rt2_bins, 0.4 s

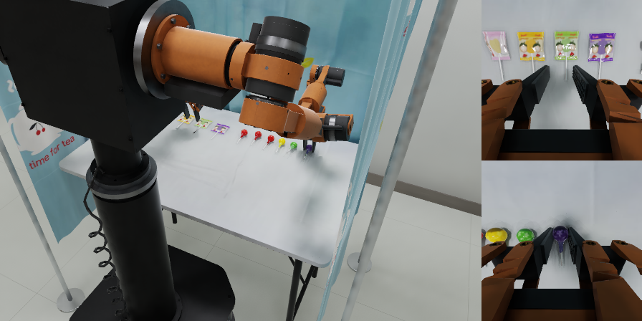R 632 -296 26, 18 -2 -98, -2 -100 1, 23. L 568 158 66, 26 -1 -97, -2 -100 0, 37. Camera -544 -562 902, 71 33 -63, 43 -90 1

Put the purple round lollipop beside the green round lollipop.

0 126 128 126 127 130 128 122 128 128 128 128 128 128 122
